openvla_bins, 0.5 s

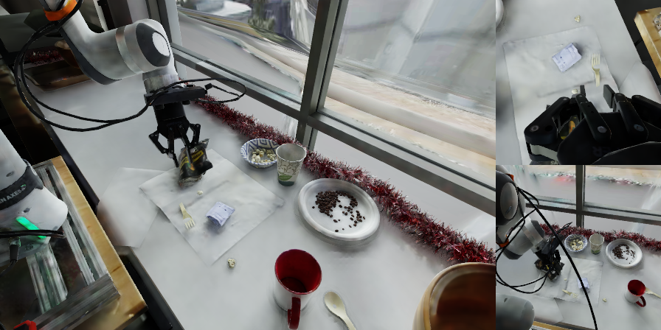R -174 -11 680, 22 96 18, -87 28 -41, 35. Camera 571, 1 -75 -66

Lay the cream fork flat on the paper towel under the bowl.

128 128 128 128 128 128 103
